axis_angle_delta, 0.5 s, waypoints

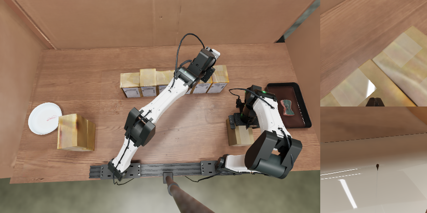R 188 -365 94, -28 -18 -94, -4 -98 19, 93. L 458 -184 221, 57 -53 -63, -68 -74 0, 0. Camera 34 43 908, 32 0 -95, -3 -100 -1

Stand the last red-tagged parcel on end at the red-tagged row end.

right position: -0.4 0.7 -2.7; rotation: 0.99 0.10 0.02 12.8; gripper: 9.4
left position: 0.0 0.0 0.0
